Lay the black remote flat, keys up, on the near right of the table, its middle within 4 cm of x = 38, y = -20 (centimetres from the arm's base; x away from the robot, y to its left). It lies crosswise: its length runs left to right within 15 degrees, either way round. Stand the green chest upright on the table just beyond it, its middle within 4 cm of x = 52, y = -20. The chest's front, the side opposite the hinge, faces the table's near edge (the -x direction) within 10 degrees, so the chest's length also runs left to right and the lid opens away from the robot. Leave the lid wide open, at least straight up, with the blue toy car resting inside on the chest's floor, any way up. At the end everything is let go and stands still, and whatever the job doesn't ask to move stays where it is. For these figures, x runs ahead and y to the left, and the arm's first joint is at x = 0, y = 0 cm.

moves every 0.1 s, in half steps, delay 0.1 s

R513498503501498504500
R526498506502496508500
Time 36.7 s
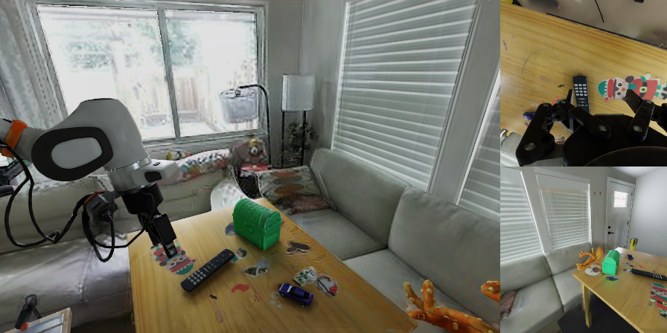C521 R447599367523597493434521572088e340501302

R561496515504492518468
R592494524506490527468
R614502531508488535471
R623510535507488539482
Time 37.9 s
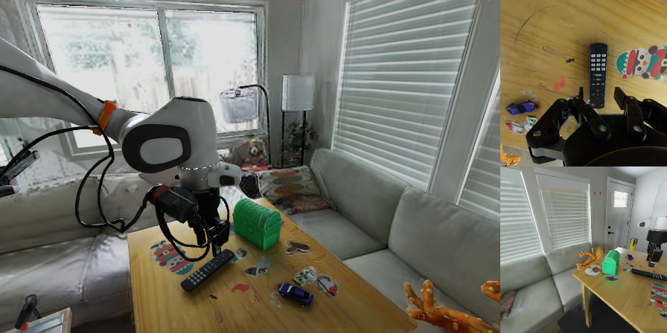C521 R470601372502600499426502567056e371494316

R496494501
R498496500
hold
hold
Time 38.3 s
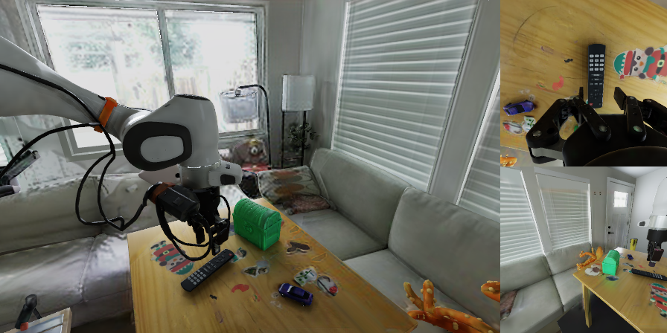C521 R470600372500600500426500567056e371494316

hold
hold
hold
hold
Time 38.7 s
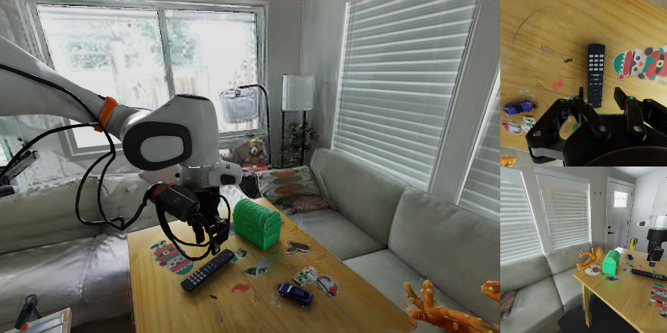C521 R470600373500600500425500567056e371494316

hold
R500510500
R498520500
R496544501
R496568501500498498500
R498588502
R500600502
R500588502
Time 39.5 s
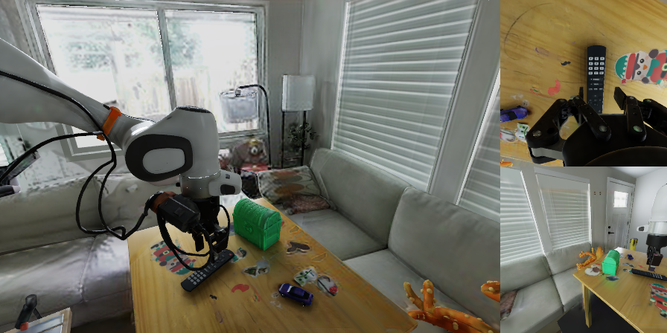C521 R469609373499600500425499566056e374495318

R502574502502498498500
R503550503
R505534503
R505520503
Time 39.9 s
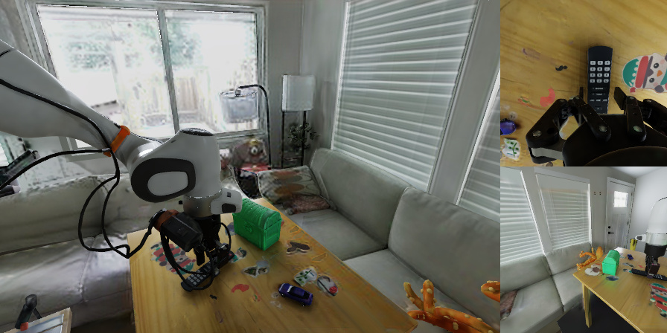C521 R469618372498600499425499566056e378495321

R503512503
R502510502501498496460
R502510502501498496460
R502510502501498496460
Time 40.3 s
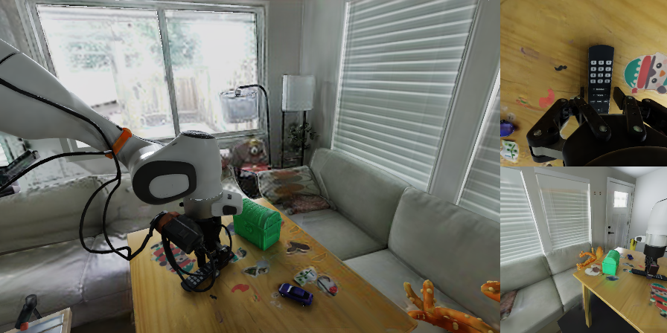C521 R469618373498600499425499566043e379495321

R502510502501498496460
R500510500501498496463
R500510500501498496463
R498498498500500498463
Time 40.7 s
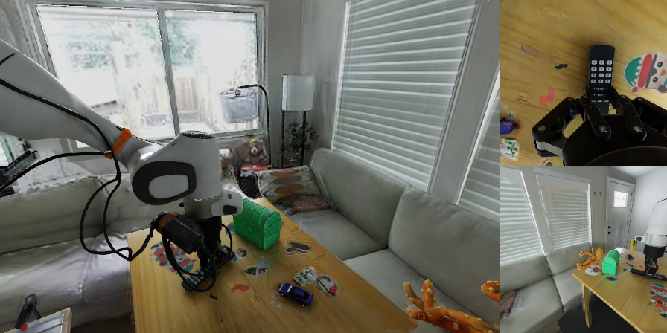C521 R469619373499600500424500565037e378495321

R498486498
R495464497
R495442497
R495432497
R495426497
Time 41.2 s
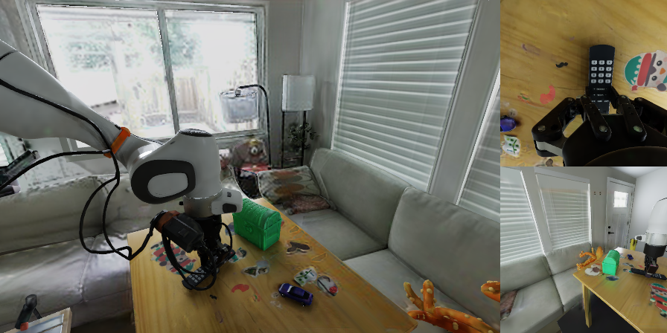C521 R470616373500600500424500565037e377495320

R495442497
R495458495
R495474495
R495480495
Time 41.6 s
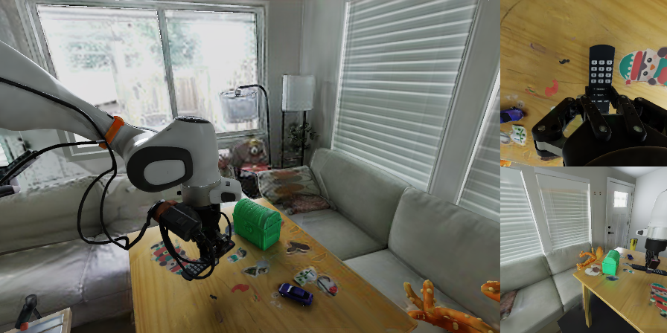C521 R470611373501600501424500565037e375495318

R495482495
R495482495
R497482497
R499484496
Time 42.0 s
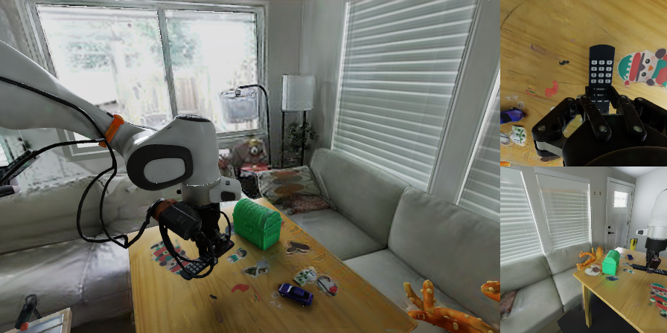C521 R469610373500600500424500565037e374494318

R500490498
R500496498
hold
R501504496
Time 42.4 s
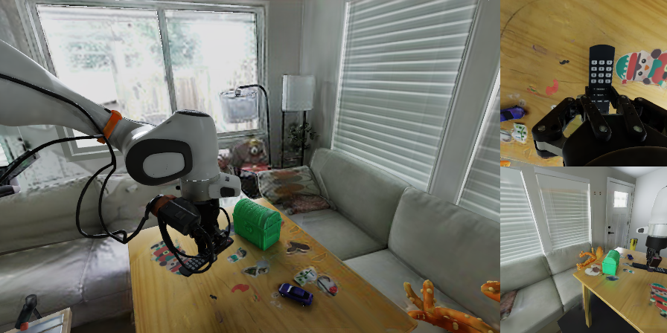C521 R469608373500600500424500565037e373494318

R503504495
R503504495
R502504498
R502504498
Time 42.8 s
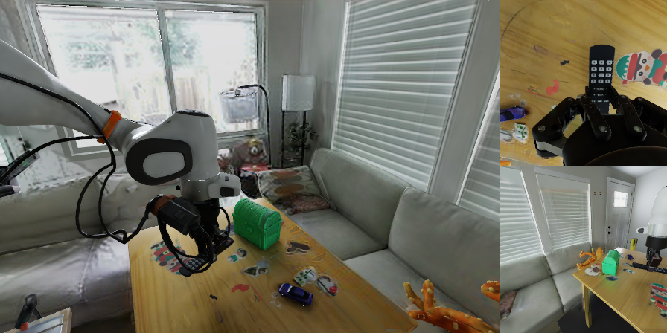C521 R469608373500600500424500565037e373494318

R500504498
R500504500
R500504500
R500504500
R501504487500490500490
R504502474502482500490
R509500441502460500490
R512496411502440500490
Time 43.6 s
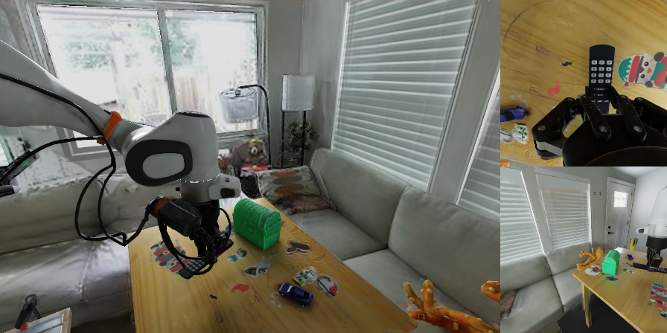C521 R469609370500600499420500561037e373494317

R515492378504418499490
R515488357504406499490
R510490348504396499490
R506492347504392499490
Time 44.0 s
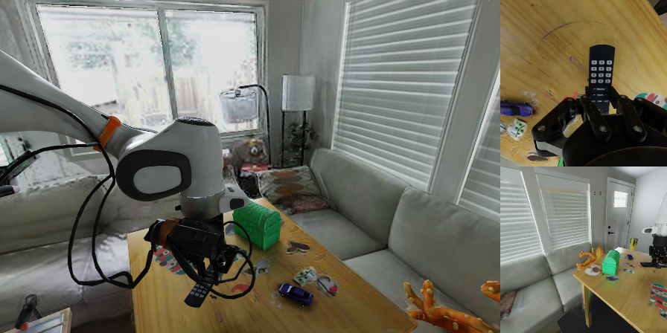C521 R474609351500600498403500523037e371494313

R503504354506392501490
R505514359506394501490
R504530382506408501490
R506540402506420499490
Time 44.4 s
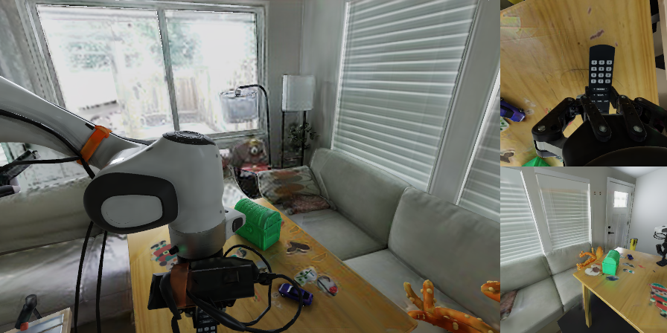C521 R475611327498600498404498473037e369495308

R507544441505442497490
R509544467503460495490
R509536488503476495490
R512526497503486495490
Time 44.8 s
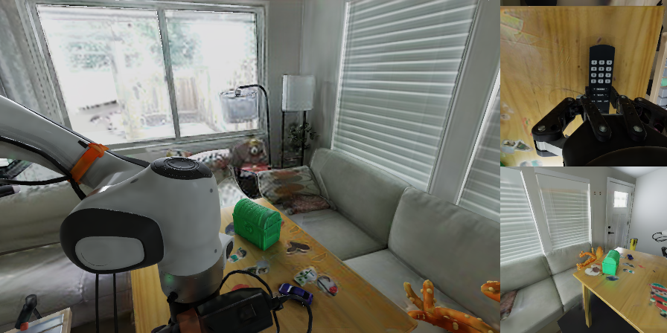C521 R474617319498600499412498453037e371495307

R513516501503490495490
R513508501503494495490
R511504504503494495517
R511502504503494495517
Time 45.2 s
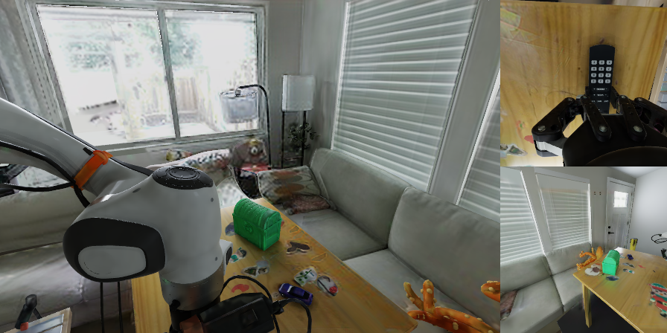C521 R475618319498600499413498451037e372495307

R511502504503494495517
R509502502503496497511
R503502503
R501502504
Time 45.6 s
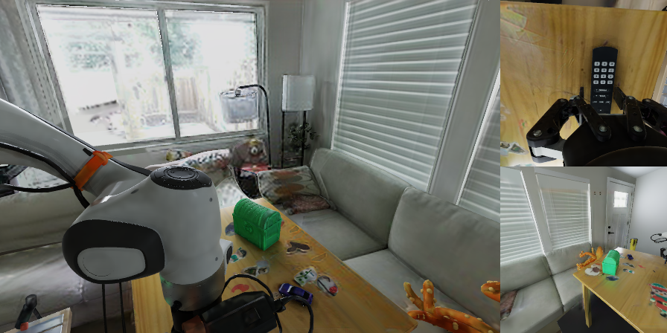C521 R476618319500600499414500449054e372495307

R499502504
R499502504
hold
hold
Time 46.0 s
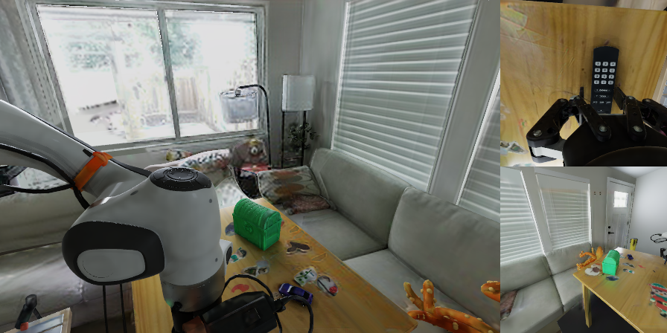C521 R476619319500600500414500449054e372495307

hold
R500488502
R503478503
R518456514502512500500
R533432527502522500500
R564422555500546502500
R588418578498562502500
R613434597499578504534
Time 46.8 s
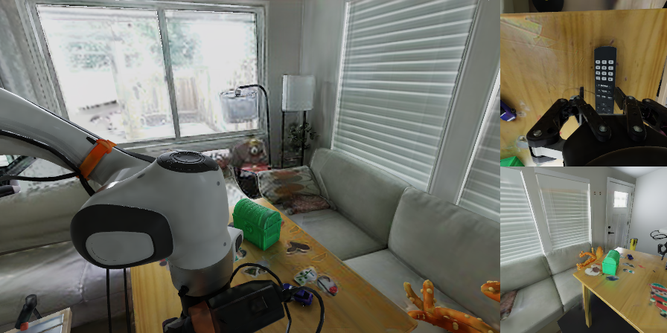C521 R483610325503600502407504463054e375495309

R631456607497588507534
R642480611496594509531
R649494612494596512521
R643504605494590512511
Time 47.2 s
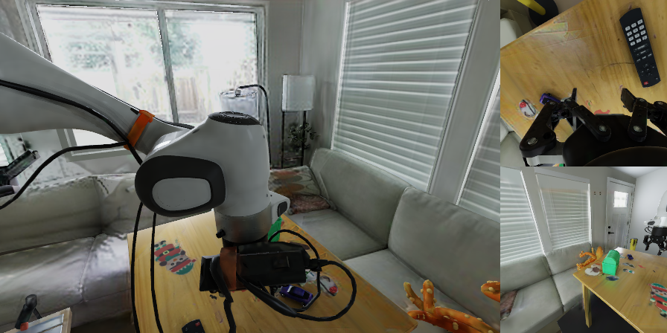C521 R501603340504600503400504506086e387497318

R635510596496584511500
R605514574496566509500
R578514556496550509500
R546510532495532507500
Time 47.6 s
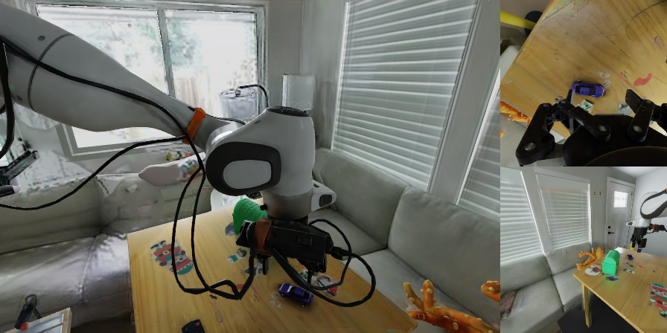C521 R518605352503600501408502540088e401502328

R523502519497520507500
R507498511497512507500
R497494507499508506500
R495496505499506506500
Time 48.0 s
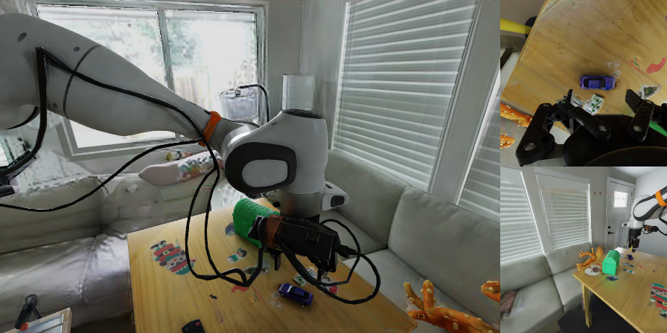C521 R521606354503600500411503545088e406505331

R493496506499506506500
R495498505499504506500
R499500504
R502502502
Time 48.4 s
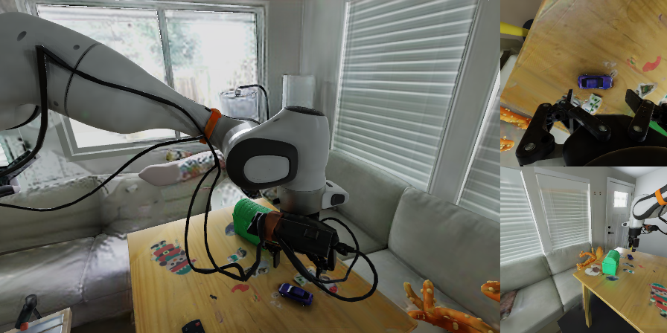C521 R520605355500600500412500547088e406505331

R504504499
R502504498
hold
hold
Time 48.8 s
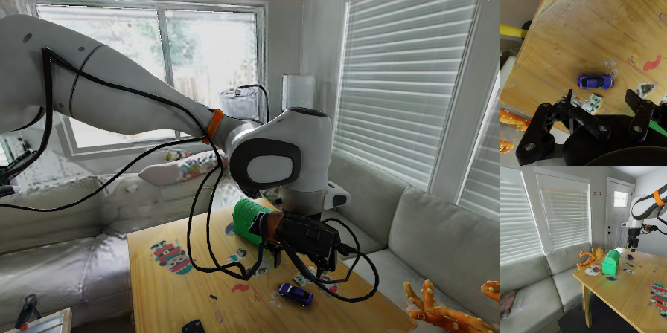C521 R521606355500600500412500547088e407506332

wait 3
R498504500
R500512500
R500528500
R500546500
R502560500
R504568499
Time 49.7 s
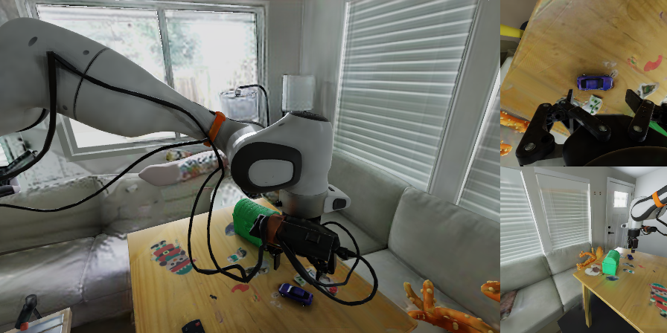C521 R520609355498600500412499548088e409507332

R504566499
R502560498
R502548498
R500540498
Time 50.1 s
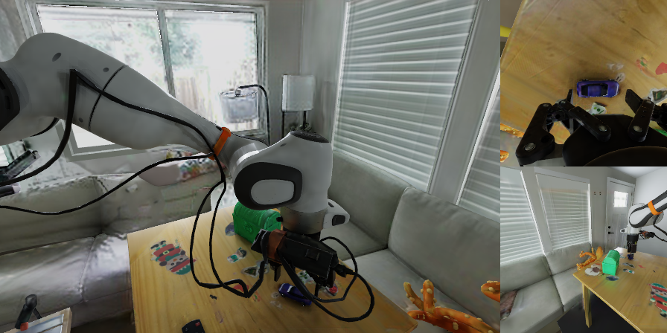C521 R521618355498600499412499548088e411509334

R500530498
R500524498
R500516498
R499512496
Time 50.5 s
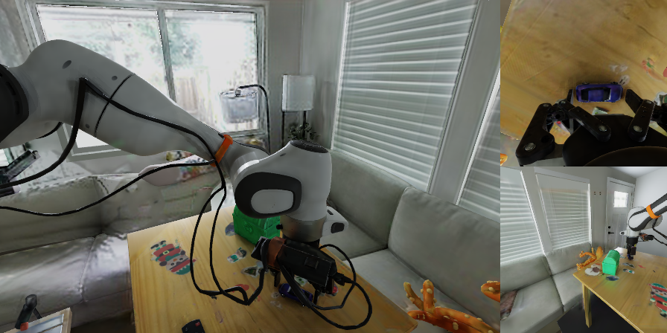C521 R521621355498600499413499549088e412509334

R499508496501498496500
R499508496501498496500
R500508498501498496460
R500508498501498496460
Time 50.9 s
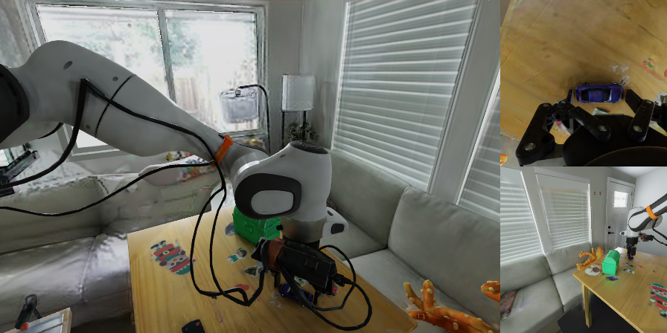C521 R521621355498600499413499549086e412510334

R498508498501498496460
R496506499502496498460
R494506499502496498460
R494506499502498500460
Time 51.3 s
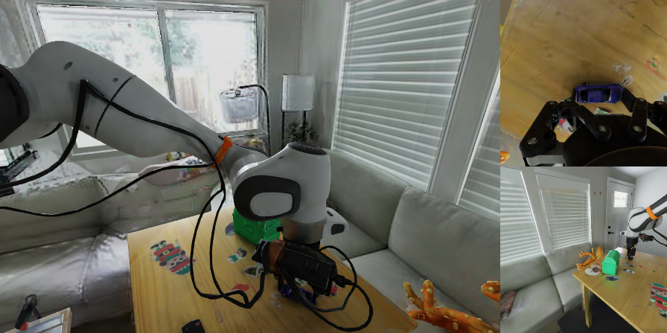C521 R522621355500600500412500548076e412509334

R491494498
R491484498
R491460498
R493438497
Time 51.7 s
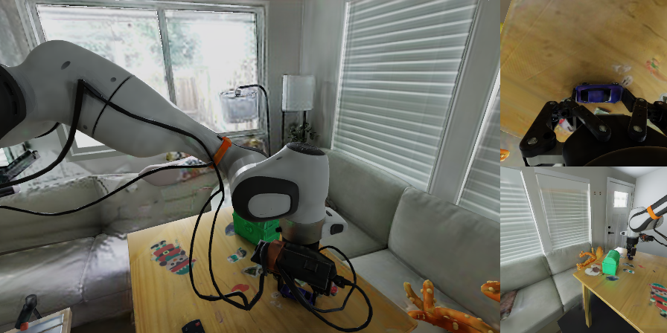C521 R521621355501600500412500548076e411509334

R495428497
R493424497
R497440495
R499456494
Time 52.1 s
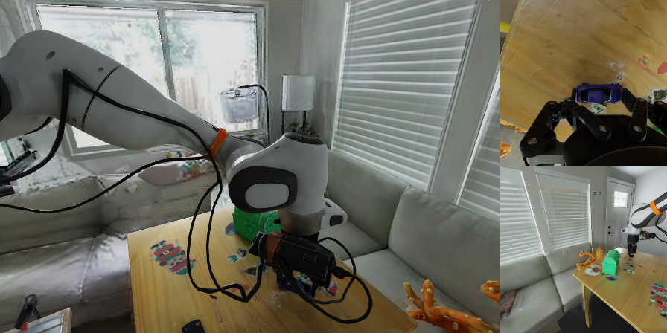C521 R521614356501600502412500548076e409507333

R500470492
R502476491495500503490
R502478491495500503490
R502478491495500503490
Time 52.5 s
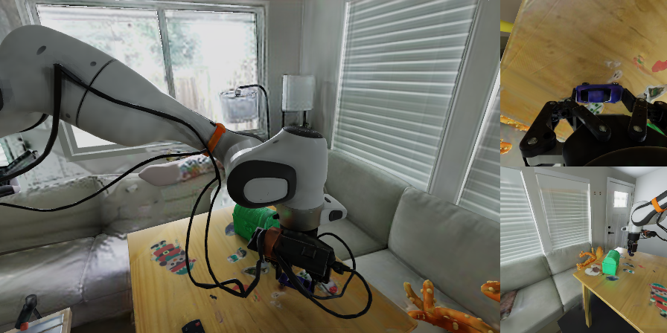C521 R520613356501600503412500548076e408506332

R504478491494500501490
R506484492
R505490493
R501496496
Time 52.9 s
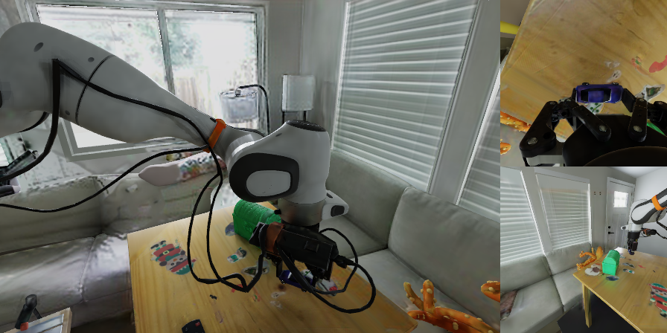C521 R521610355500600501412500547076e408506332

hold
hold
hold
hold
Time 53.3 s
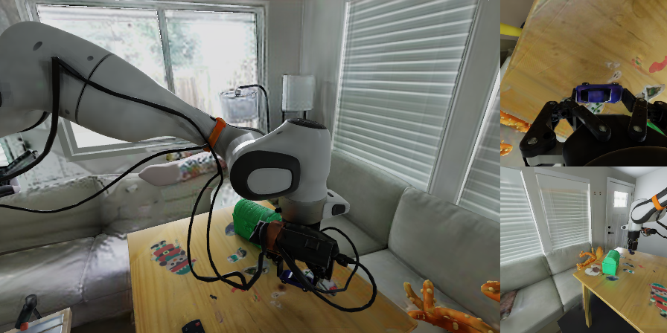C521 R521610355500600500412500548076e408506332

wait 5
R487502513
R475500524
R442500552
R411496578
R383500601
